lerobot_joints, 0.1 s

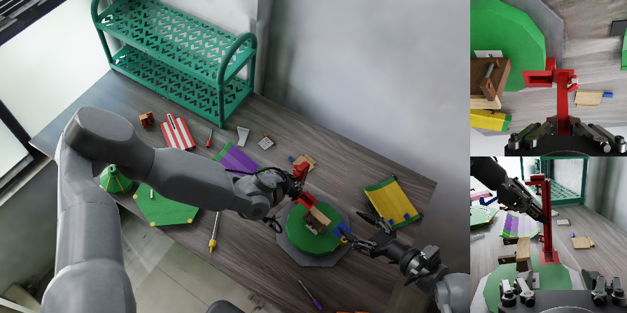R joints -35 54 -13 76 27 -6 -46, 546 -1 110, 29 86 -42, 95 -32 0, 70. L joints -16 -42 87 -98 81 -1 34, 584 168 109, 68 -18 -71, 25 97 -1, 16. Camera 62 53 1073, 43 28 -86, 54 -84 0
{"right_j1.pos": -34.6, "right_j2.pos": 53.6, "right_j3.pos": -13.2, "right_j4.pos": 75.6, "right_j5.pos": 27.1, "right_j6.pos": -6.2, "right_j7.pos": -45.6, "right_grip.pos": 78, "left_j1.pos": -16.1, "left_j2.pos": -41.7, "left_j3.pos": 87.4, "left_j4.pos": -97.9, "left_j5.pos": 81.1, "left_j6.pos": -1.2, "left_j7.pos": 34.1, "left_grip.pos": 18}

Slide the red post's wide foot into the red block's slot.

{"right_j1.pos": -34.6, "right_j2.pos": 53.6, "right_j3.pos": -13.2, "right_j4.pos": 75.6, "right_j5.pos": 27.1, "right_j6.pos": -6.2, "right_j7.pos": -45.6, "right_grip.pos": 79, "left_j1.pos": -15.9, "left_j2.pos": -42.1, "left_j3.pos": 87.4, "left_j4.pos": -97.8, "left_j5.pos": 80.9, "left_j6.pos": -1.1, "left_j7.pos": 34.4, "left_grip.pos": 0}
